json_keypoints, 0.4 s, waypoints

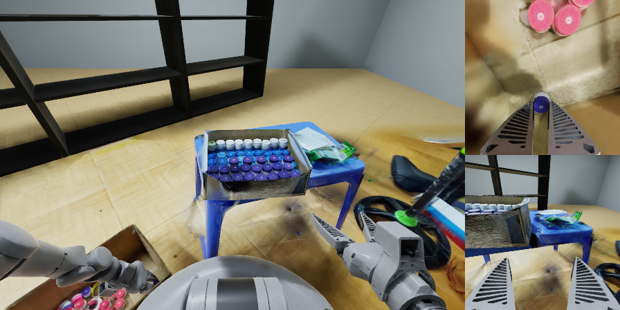R 334 -275 535, 93 -4 -37, -2 -100 4, 118. L 347 329 41, 15 -31 -94, 91 42 0, 28. Base. Camera 42 22 970, 79 -3 -61, -2 -100 2
{"right": {"points": [222.4, -270.3, 579.4, 335.3, -205.6, 531.9, 332.0, -343.9, 537.3]}, "left": {"points": [329.2, 365.4, 154.1, 368.2, 338.7, 41.3, 325.2, 318.5, 41.2]}, "base": [0.0, 0.0, 0.000]}

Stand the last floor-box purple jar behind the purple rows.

{"right": {"points": [222.3, -270.3, 579.5, 335.2, -205.6, 532.0, 331.8, -343.9, 537.4]}, "left": {"points": [325.2, 364.5, 161.2, 351.7, 331.7, 48.4, 333.7, 322.9, 48.5]}}
